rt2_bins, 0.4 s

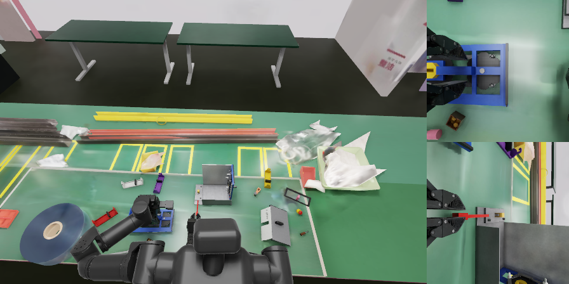R 348 115 48, 87 3 -49, 3 -100 0, 14. L 321 355 76, 0 0 -100, -100 -7 0, 42. Camera -105 0 1324, 64 2 -77, 4 -100 1

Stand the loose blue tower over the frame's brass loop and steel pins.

0 128 128 128 128 128 128 255 128 128 119 128 128 128 157
